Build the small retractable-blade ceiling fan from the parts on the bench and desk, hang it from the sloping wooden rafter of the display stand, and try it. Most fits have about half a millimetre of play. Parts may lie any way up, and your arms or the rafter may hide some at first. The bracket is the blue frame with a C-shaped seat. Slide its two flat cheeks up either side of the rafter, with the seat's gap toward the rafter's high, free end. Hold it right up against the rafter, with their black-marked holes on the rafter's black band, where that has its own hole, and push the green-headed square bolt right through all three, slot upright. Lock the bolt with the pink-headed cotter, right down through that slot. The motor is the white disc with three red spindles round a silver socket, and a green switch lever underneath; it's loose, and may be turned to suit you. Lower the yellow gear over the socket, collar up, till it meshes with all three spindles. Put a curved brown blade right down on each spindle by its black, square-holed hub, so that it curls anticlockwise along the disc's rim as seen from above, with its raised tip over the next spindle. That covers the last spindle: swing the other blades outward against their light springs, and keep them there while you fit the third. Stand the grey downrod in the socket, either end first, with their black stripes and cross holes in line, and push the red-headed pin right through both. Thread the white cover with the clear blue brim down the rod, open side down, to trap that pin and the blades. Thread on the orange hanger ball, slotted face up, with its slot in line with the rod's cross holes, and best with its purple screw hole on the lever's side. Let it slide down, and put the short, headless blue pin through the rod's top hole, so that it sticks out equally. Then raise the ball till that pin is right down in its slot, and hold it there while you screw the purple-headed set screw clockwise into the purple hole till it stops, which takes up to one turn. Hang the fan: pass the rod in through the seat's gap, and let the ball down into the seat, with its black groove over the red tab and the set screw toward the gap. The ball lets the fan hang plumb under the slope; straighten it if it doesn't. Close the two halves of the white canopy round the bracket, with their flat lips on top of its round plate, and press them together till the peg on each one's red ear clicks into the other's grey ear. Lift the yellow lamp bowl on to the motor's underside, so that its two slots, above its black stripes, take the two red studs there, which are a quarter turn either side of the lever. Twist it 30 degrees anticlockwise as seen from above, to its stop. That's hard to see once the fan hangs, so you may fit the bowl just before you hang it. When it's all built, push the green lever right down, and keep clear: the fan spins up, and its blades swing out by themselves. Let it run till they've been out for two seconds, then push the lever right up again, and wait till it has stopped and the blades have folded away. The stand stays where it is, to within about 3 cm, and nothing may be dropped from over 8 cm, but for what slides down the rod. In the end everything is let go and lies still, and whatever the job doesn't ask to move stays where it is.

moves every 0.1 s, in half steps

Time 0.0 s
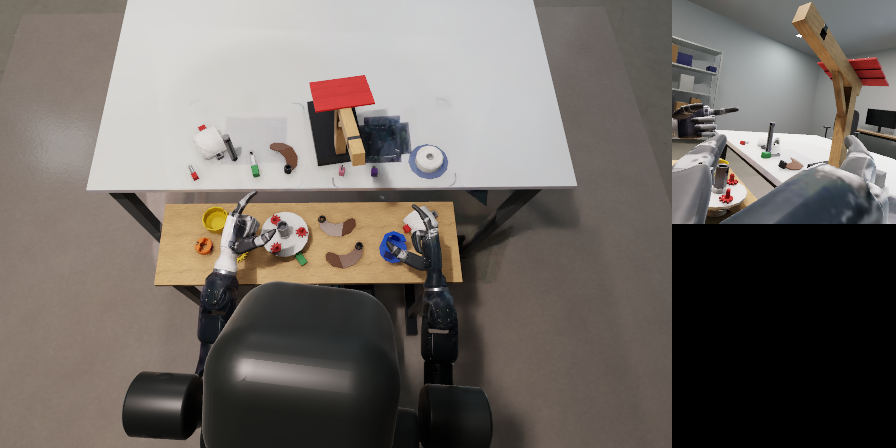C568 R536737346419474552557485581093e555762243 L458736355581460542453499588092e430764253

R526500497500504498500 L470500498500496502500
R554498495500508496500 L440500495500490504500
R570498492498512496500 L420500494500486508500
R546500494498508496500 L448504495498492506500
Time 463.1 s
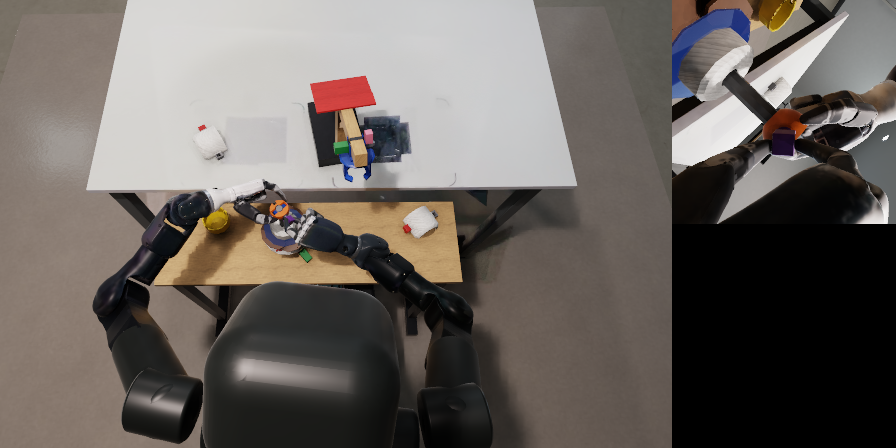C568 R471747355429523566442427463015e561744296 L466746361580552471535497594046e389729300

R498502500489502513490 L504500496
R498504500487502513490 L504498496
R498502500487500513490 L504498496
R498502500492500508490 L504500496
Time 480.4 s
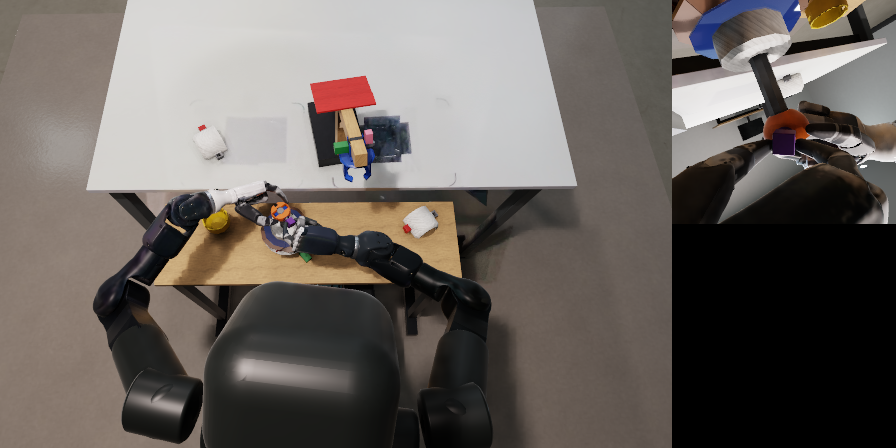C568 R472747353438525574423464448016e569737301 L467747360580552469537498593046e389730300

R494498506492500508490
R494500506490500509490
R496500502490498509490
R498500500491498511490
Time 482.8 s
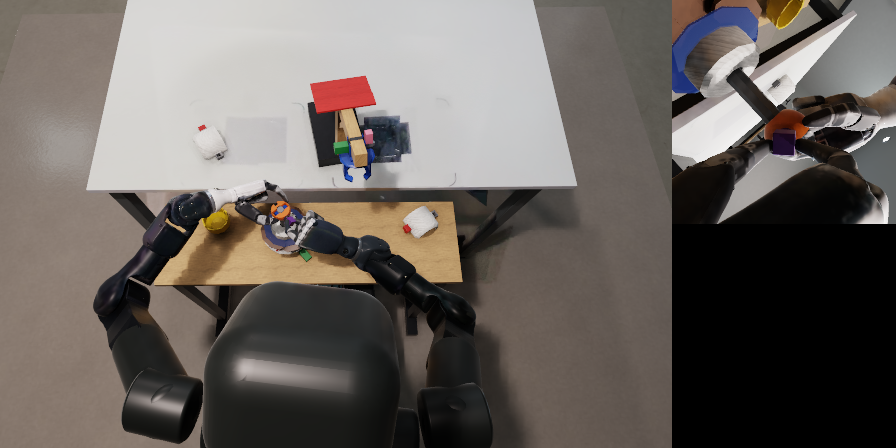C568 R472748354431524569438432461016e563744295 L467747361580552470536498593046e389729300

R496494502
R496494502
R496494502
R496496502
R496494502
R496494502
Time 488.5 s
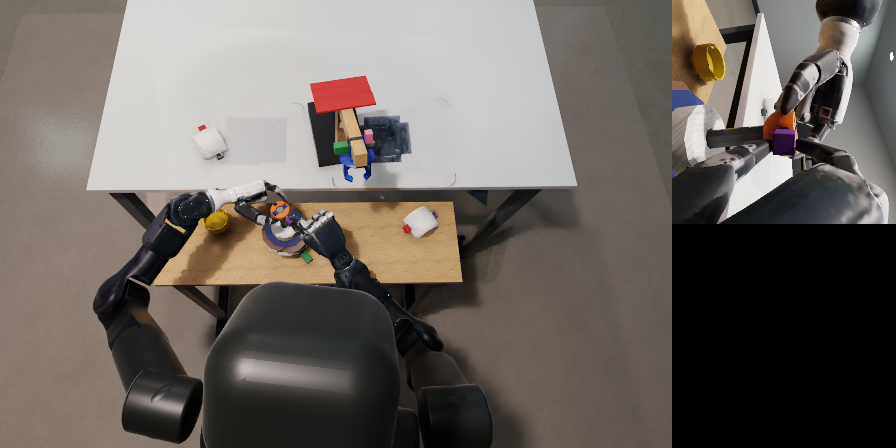C568 R472747354419509558502402518016e546755281 L466747361580552470536498593046e389729300

R496504500477502525490 L504500498
R494502500475500525490 L502500498
R492502498475500525490
R492504498485500515490
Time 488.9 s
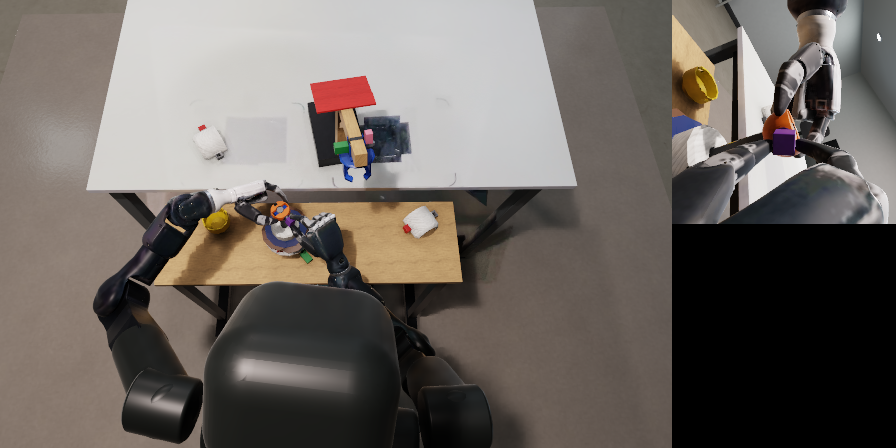C568 R472748354418504557518407532016e542757278 L466747360580552470536498593046e389729300

R492502498494500504490e496500500
R494502498
R496502500
R496500500
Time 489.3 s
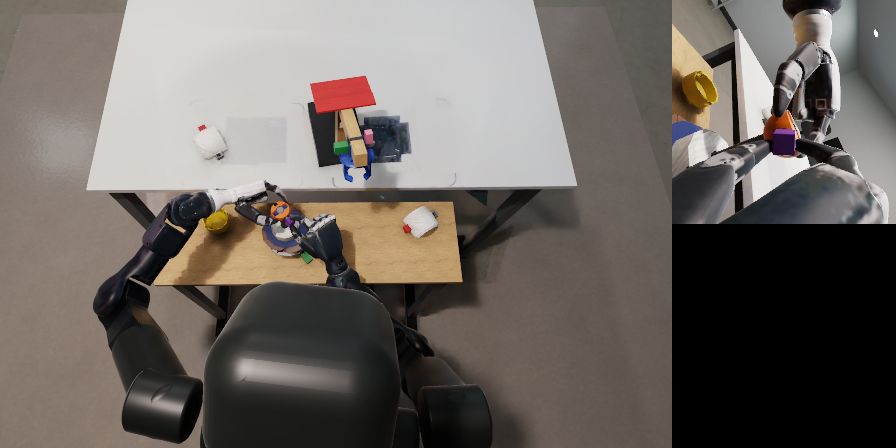C568 R472748354418503557520408534016e541757277 L467747360580552470537498593046e389729300

R496500502
R496500502
R496500500
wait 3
R496500502498500502490
R496498504496500506490
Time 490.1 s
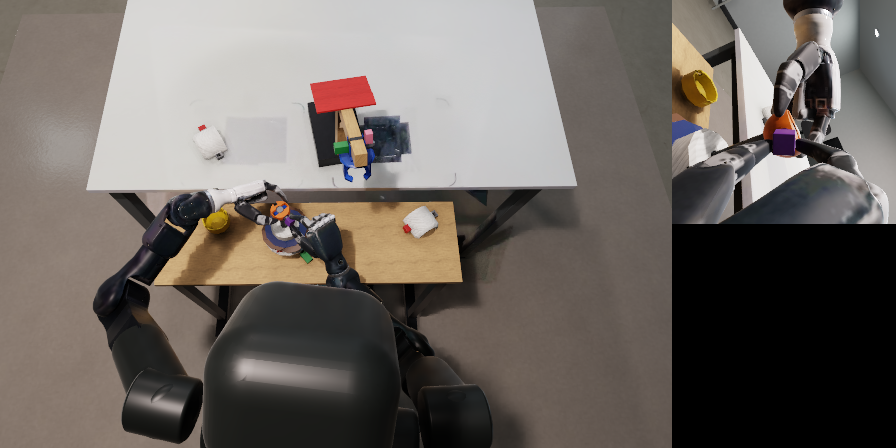C568 R472748354418503557520408534016e541757278 L466747361580552470536498593046e389729300

R498498504492498508490
R500500502492496508490 L504500496
R500500500492498508490 L504500496
R500500500493498510490 L504500496
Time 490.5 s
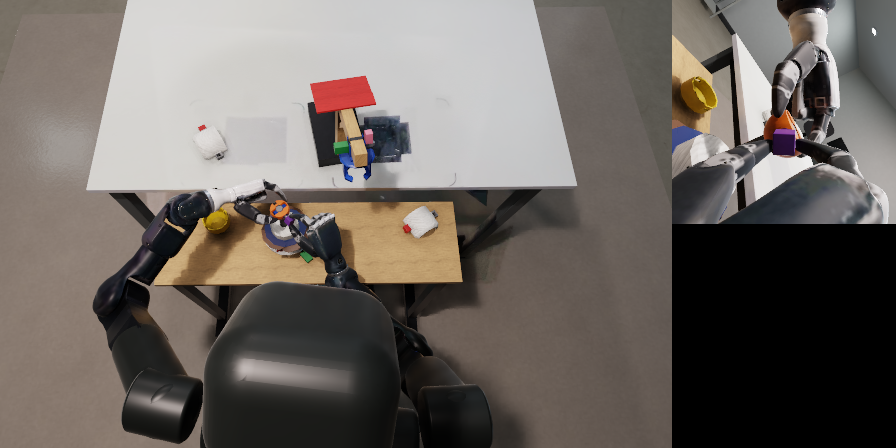C568 R472748354417502556524411538016e540757278 L466746361580552471536497593046e389729300

R500500500491498511490e502498504 L504500496
R500500500491498511490e506498504 L504500496
R500500500494498508490 L504500496
R500500500492498508490
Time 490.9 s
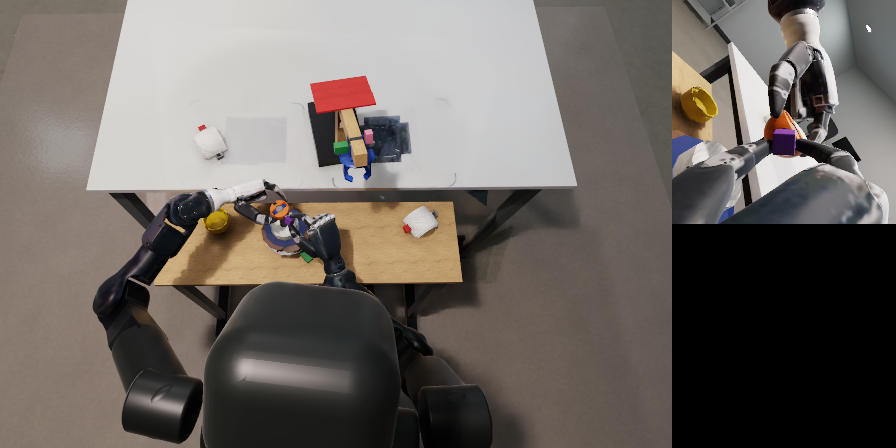C568 R472748354416500555529415544016e541757278 L466746361580552471536498593046e389729300

R500500500492498508490
R500500498490496509490 L504500498
R502500500491502511490 L504500496
R502502500493508510490 L504500496
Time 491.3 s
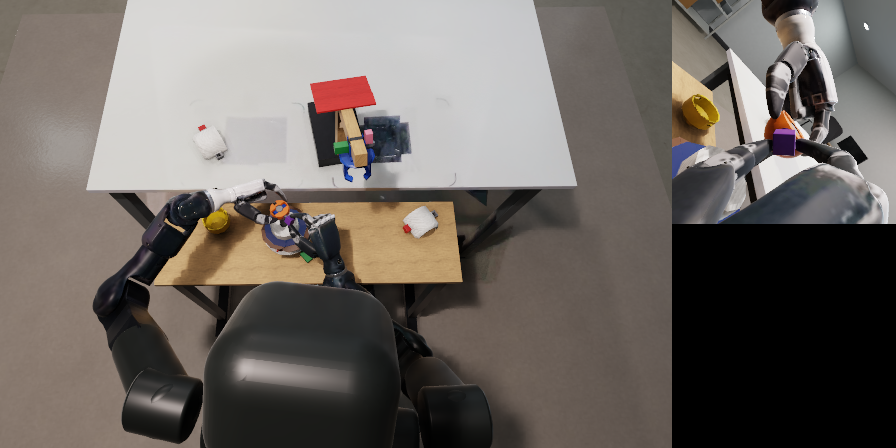C568 R472748354416499554532418548016e540757277 L466746361580552471536498593046e389729300

R502502498493510510490 L504500496
R500500498493512510490
R502500498493512510490 L502498498
R500500498493510510490e487502489 L502498498
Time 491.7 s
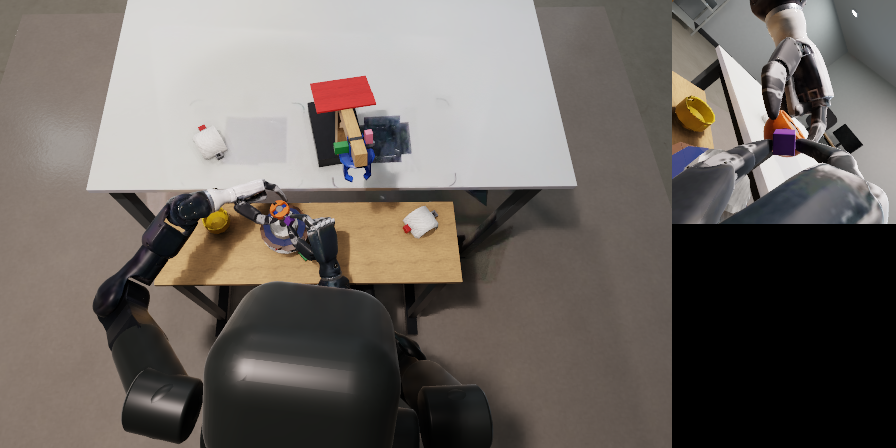C568 R472748354420497560539422549016e537758274 L466747361580552471536498593046e389729300

R502502498492504508490e498502494 L502498498
R504502500492498508490 L502500498
R502502500492494508490 L502498498
R500498500494492508490 L502498498
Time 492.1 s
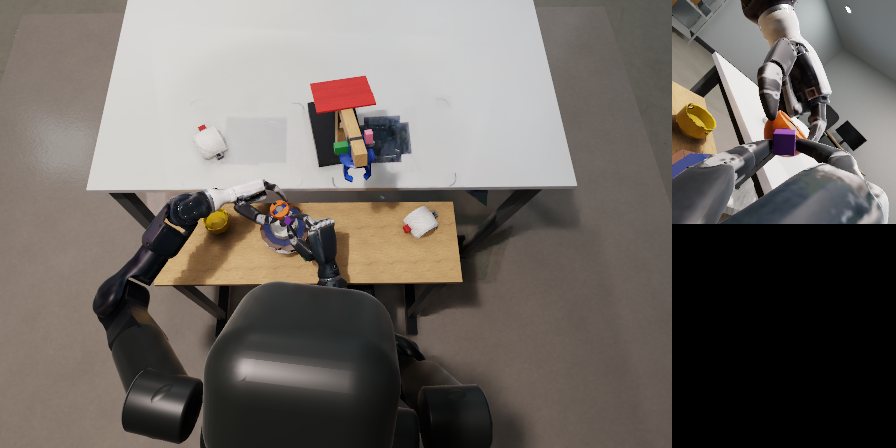C568 R472748354419495559543427553016e537758274 L466747361580552471536498593046e389729300

R500498500496494504490 L502500498
hold
hold
hold
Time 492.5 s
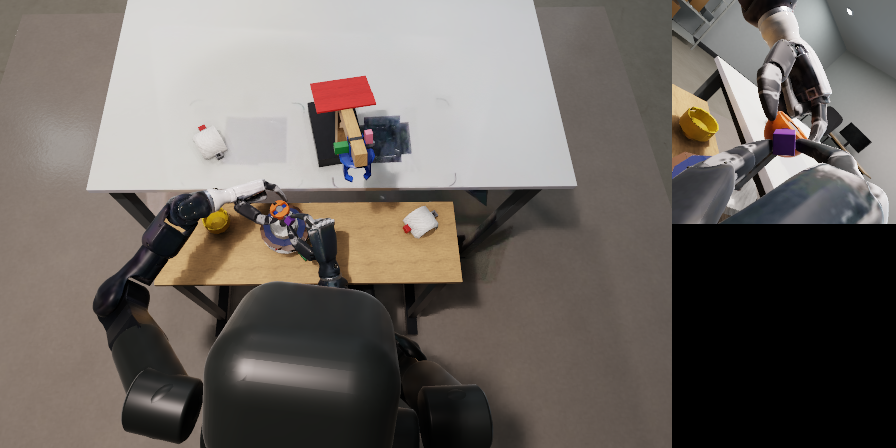C568 R472748354418495558542428555016e537758273 L466747361580552471536498593046e389729300

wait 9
R500500500496502506490
R500502498491502513490
R500502498487502515490
R498504498487500515490
